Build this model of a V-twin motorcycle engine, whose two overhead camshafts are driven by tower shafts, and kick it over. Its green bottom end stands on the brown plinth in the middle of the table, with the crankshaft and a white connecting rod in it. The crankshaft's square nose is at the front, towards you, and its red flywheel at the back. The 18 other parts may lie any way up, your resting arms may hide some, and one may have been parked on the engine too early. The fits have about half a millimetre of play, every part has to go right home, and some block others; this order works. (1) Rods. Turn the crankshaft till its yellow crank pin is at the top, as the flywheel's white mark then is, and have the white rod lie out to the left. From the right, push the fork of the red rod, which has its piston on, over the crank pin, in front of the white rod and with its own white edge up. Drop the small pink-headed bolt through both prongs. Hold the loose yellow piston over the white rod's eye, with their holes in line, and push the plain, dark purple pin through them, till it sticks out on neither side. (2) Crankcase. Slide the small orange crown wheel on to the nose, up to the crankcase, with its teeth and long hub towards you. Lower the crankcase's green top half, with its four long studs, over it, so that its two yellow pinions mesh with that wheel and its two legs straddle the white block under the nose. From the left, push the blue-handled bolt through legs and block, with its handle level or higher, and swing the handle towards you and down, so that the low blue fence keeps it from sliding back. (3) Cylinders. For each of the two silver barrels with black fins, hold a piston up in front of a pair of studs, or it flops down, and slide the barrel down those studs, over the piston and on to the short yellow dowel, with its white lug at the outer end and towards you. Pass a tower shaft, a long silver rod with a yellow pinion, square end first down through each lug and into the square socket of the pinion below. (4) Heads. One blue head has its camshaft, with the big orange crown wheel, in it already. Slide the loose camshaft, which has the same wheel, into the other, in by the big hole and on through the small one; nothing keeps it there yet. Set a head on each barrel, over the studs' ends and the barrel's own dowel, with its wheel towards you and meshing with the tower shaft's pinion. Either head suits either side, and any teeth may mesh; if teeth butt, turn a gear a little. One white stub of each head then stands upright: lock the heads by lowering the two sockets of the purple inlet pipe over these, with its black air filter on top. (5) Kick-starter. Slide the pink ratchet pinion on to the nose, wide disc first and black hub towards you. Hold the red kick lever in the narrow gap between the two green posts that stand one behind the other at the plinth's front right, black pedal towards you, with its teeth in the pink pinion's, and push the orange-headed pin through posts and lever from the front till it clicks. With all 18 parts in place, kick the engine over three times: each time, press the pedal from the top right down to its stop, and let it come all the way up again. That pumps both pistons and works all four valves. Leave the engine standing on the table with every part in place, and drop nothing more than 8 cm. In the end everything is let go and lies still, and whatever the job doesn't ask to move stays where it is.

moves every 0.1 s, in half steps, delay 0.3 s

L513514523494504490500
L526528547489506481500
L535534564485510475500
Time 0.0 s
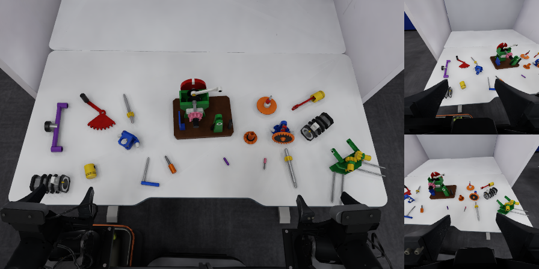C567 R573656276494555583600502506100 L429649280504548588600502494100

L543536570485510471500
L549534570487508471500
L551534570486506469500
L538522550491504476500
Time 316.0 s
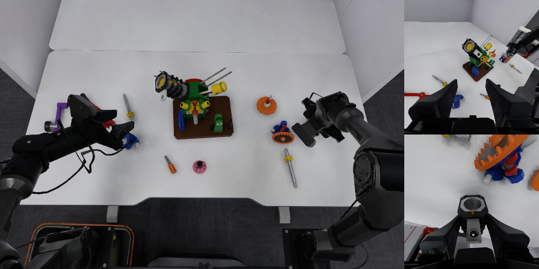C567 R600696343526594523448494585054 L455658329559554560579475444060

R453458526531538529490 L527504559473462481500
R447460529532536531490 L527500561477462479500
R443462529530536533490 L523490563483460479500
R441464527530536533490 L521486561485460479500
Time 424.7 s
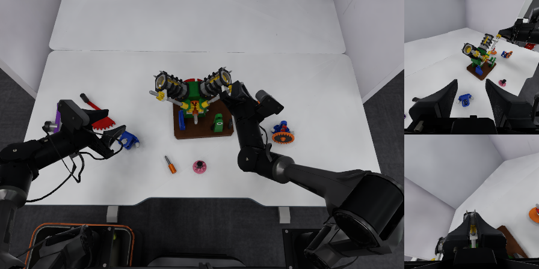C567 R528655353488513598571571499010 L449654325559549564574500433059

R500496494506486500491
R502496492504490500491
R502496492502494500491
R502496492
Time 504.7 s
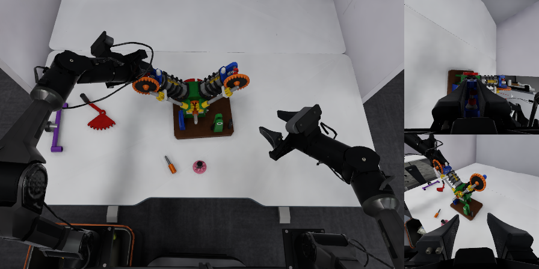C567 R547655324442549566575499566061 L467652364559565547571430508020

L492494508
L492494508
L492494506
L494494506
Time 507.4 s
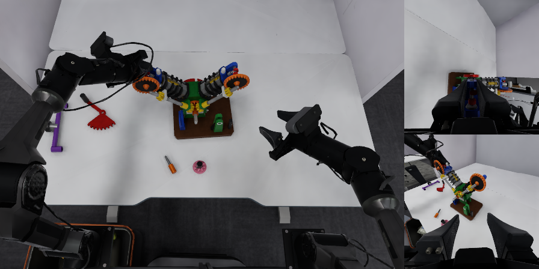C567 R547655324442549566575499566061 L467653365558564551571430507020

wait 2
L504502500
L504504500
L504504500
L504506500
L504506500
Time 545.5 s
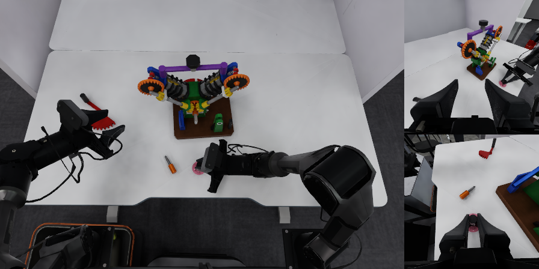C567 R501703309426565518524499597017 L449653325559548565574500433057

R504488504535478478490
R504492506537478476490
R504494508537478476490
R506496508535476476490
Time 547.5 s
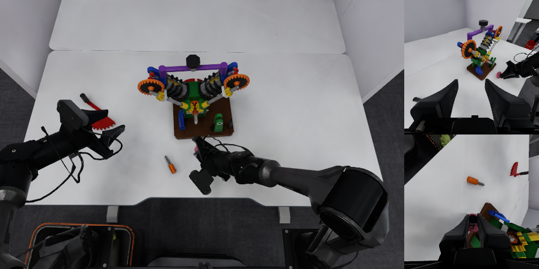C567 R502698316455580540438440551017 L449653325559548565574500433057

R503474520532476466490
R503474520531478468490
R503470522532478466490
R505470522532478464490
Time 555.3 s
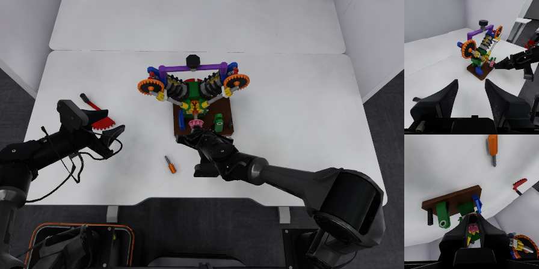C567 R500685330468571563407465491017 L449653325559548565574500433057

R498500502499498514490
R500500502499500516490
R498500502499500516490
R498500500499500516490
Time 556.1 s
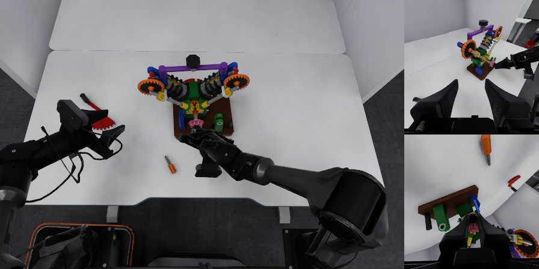C567 R500685330460568562411454492017 L449653325559548565574500433057

hold
hold
R498500500500498504490
R498500500498498502490
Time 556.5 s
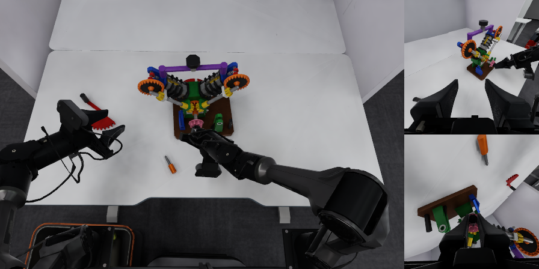C567 R500685330459568561412453493017 L449653325559548565574500433057

hold
hold
hold
hold
R498498496
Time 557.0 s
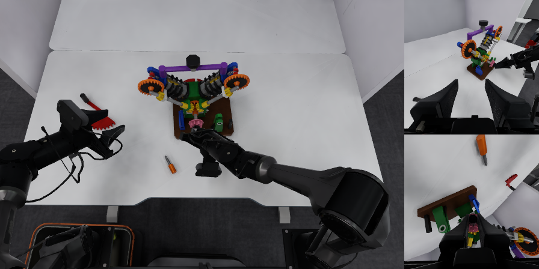C567 R500685330458568560413452494017 L449653325559548565574500433057

R498498492
R498500492500500498490
R498500490502500494490
R500500490502500490490
R500500490503502488490
R500498492501504488490
R502500494501504488490
R504502496501506488490
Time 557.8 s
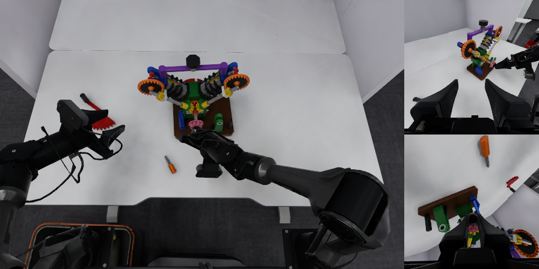C567 R500685329460569561410457491017 L449653325559548565574500433057

R504506494501506488490
R504506496500506492490
R504508496498504496490
R504508496
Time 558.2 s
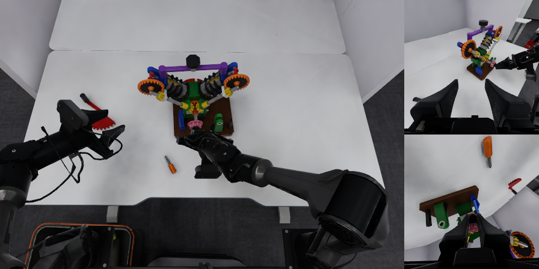C567 R499684329465569563408462490017 L449653325559548565574500433057

R502508496
R502508496
R502506496
R502504498
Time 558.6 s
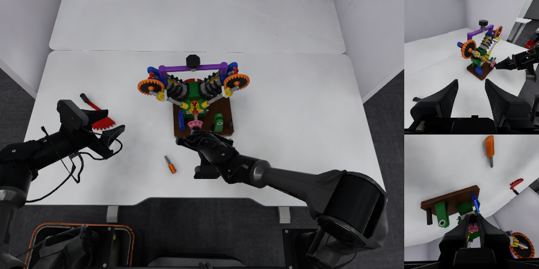C567 R500684329466570563407464490017 L449653325559548565574500433057

R500500498
hold
hold
hold
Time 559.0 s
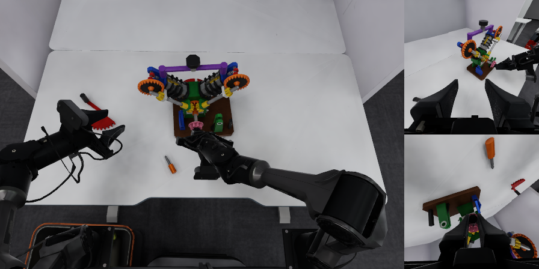C567 R500685329467570563407464492017 L449653325559548565574500433057

hold
R500500500500500504490
R500500502500500510490
R500500502499500514490
R500502498499498516490
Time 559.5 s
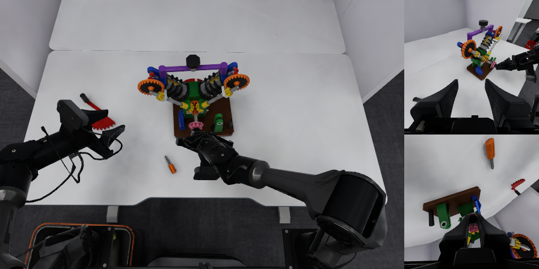C567 R500685328467570563407464492017 L449653325559548565574500433057

R500502498497498516490
R502498498497498518490
R502494498496500510490
R504496496496500506490
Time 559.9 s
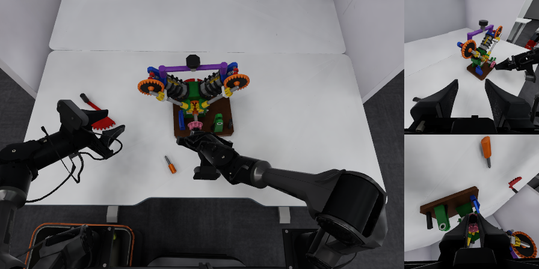C567 R499686329462568563410457492017 L449653325559548565574500433057

R504496496
R504498496
R504498498
R504498498
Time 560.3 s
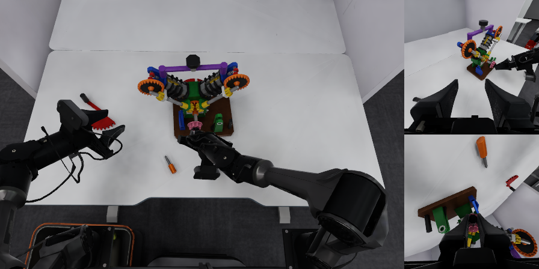C567 R499685329460567562412454493017 L449653325559548565574500433057

hold
hold
hold
hold
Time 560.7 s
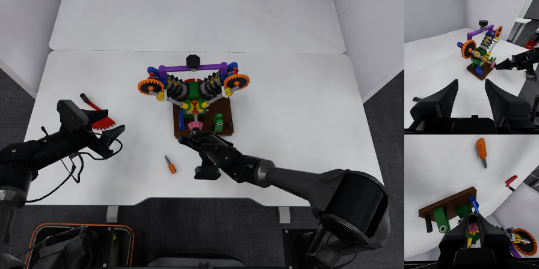C567 R499685328459568561412453493017 L449653325559548565574500433057

R500500500500500504490
R500500500498500502490
hold
hold
hold
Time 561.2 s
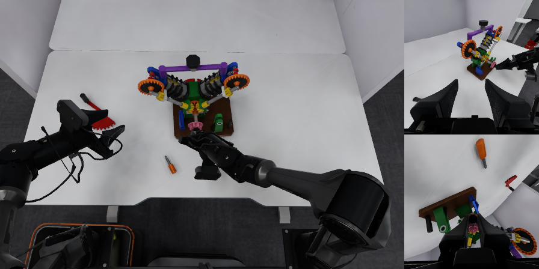C567 R499685328459568561412452494017 L449653325559548565574500433057

hold
R500498500500500506490
R500498500498502502490
hold
hold
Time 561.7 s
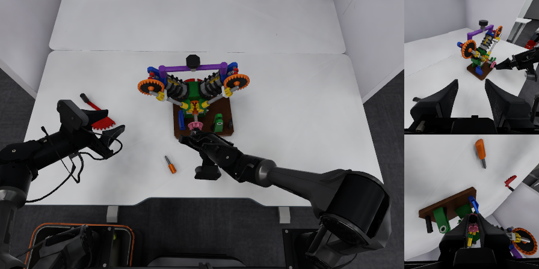C567 R499685328458568561413452494017 L449653325559548565574500433057

hold
hold
R498500500500500506490
R498498502498500504490
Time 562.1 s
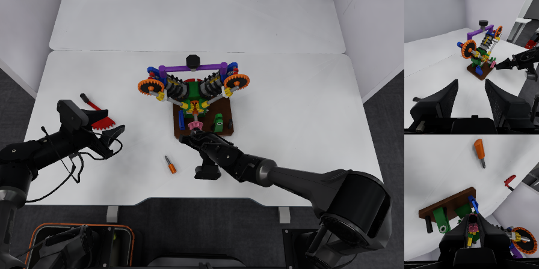C567 R499685328458568561413451494017 L449653325559548565574500433057

hold
hold
hold
hold
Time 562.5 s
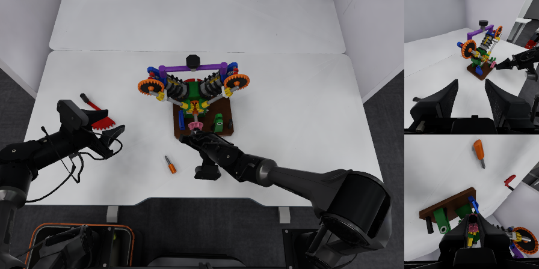C567 R500685328458568560413450495017 L449653325559548565574500433057

hold
R498498500502500496490
R500498500504500490490
R500498502503500486490
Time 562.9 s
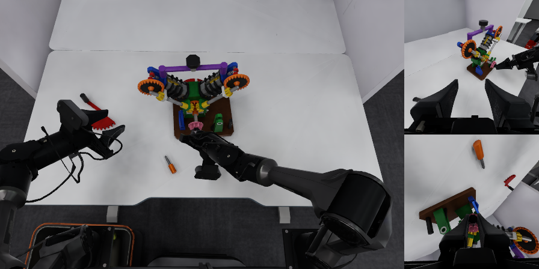C567 R499685328458568560413450495017 L449653325559548565574500433057

R502502502503502484490
R504504500501502482490
R504508498501502482490
R504512498501500480490
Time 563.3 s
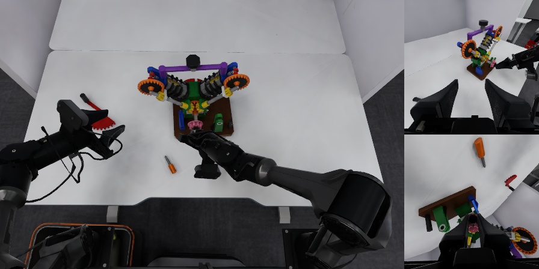C567 R499683329460569561411454494017 L449653325559548565574500433057

R504516498501500480490
R504514498501500480490
R504514496499500480490
R504514496499502480490
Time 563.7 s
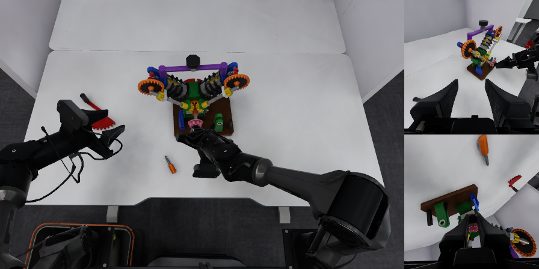C567 R499683329466570562408461494017 L449653325559548565574500433057

R504514496499502480490
R506514496501502480490
R506514496501500480490
R504514496501500480490
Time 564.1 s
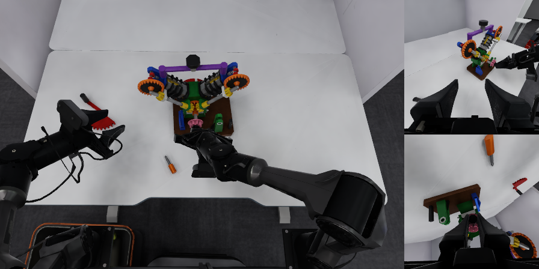C567 R499683329472572563405469493017 L449653325559548565574500433057

R504514496499500480490
R504516496499500480490
R506514498499500480490
R506514498499500478490
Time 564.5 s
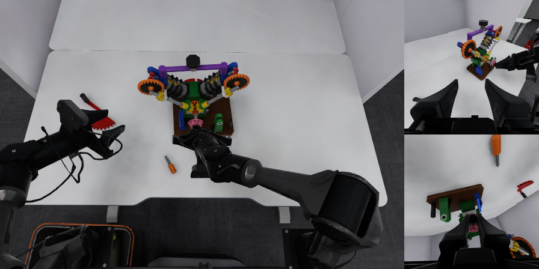C567 R500683329478573564403477492017 L449653325559548565574500433057

R506514496501502478490
R506514498501502478490
R506514498501502480490
R506514498499500484490
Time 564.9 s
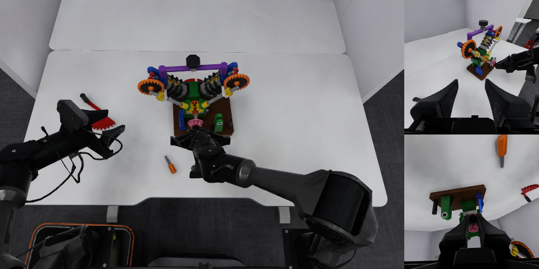C567 R500683329484574565401486492017 L449653325559548565574500433057

R506514500497500486490
R506514500498500490490
R504512502498500492490
R504512504498500494490
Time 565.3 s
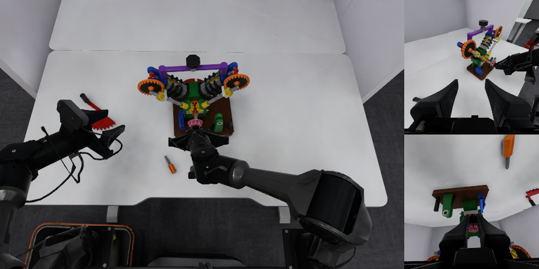C567 R500683329489574566401493492017 L449653325559548565574500433057

R504512506498500494490
R504512510500502494490
R505512514
R505510520
